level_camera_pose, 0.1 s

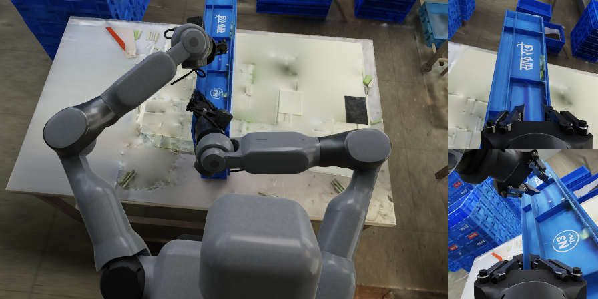R -78 886 604, -22 41 88, 83 55 -5, 12. L -3 861 755, 24 73 64, 96 -28 -4, 28. Camera 1282, 1 91 42, 100 -1 0
R480721401478541588583555495012 L499715439524573564596472496028

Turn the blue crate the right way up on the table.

R481722401478542588583555495000 L496710435526571566596473492028
